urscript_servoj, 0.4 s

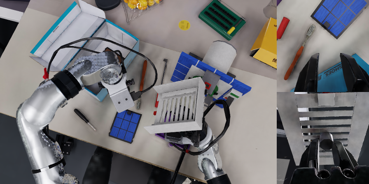R joints -38 -44 46 0 -73 18 -64, 284 -41 229, 14 65 74, -94 -16 32, 18. L joints -109 62 -106 20 -32 -26 -82, 298 134 100, -11 -19 -98, -69 72 -6, 29. Camera 140 12 807, 25 11 -96, 39 -92 0
servoj([-0.6547, -0.7701, 0.8046, 0.0050, -1.2810, 0.3228, -1.1089]) # right
rq_move(200) # right
servoj([-1.8987, 1.0823, -1.8510, 0.3480, -0.5636, -0.4595, -1.4267]) # left
rq_move(167) # left

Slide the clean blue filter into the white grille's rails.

rq_move(255) # right
servoj([-1.9012, 0.9615, -1.9085, 0.4206, -0.4972, -0.7695, -1.4047]) # left
rq_move(164) # left
